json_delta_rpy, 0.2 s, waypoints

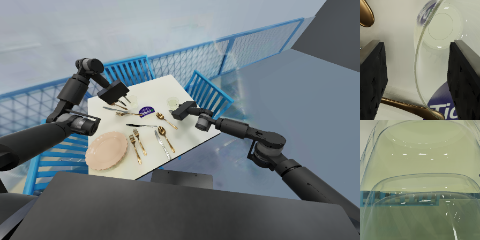R 640 101 40, 51 67 -54, -80 61 0, 71. L 634 451 71, 17 -19 -97, 66 -71 25, 32. Base. Head 6 54. Camera 152 8 609, 56 6 -82, 10 -99 0

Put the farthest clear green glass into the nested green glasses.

{"right": {"position": {"x": 1.4, "y": -2.4, "z": -1.0}, "rotation": {"roll": 0.5, "pitch": 0.0, "yaw": 0.1}, "grip": 0.76}, "left": {"position": {"x": 0.1, "y": 0.0, "z": 0.0}, "grip": 0.30}, "head": {"pan": 0.0, "tilt": -0.2}}
